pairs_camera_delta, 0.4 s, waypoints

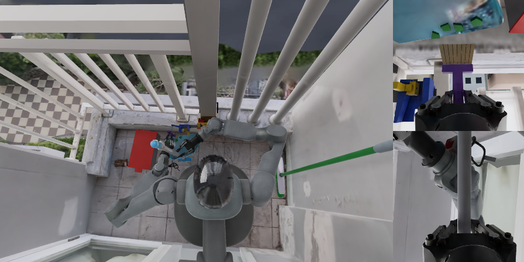R -123 150 1346, -79 61 -1, 61 78 -16, 23. L -185 23 1607, 14 -78 61, -99 -10 11, 20. Camera 1834, -7 -27 -96

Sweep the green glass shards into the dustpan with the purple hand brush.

R: position x=+0 y=+0 z=+0 rotation rx=+0.0 ry=+0.0 rz=+0.1 grip=-23 | L: position x=+14 y=+2 z=-8 rotation rx=-1.9 ry=-1.3 rz=-3.4 grip=-20
